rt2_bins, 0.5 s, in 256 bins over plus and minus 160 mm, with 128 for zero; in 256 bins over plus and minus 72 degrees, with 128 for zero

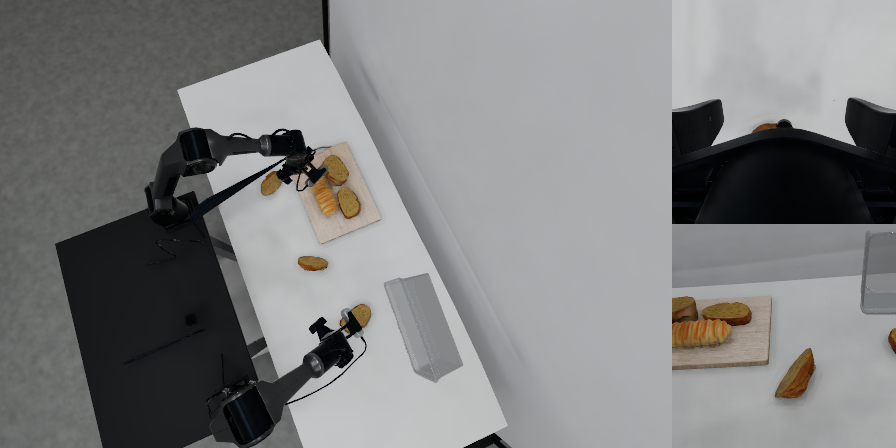R 308 -262 115, -12 -1 -99, -30 95 2, 100. L 411 295 117, -8 10 -99, 90 43 -3, 79. Camera 374 -150 1183, 8 20 -98, 92 -38 0

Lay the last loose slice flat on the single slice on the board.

0 192 138 86 129 119 131 0 128 128 128 128 128 128 53
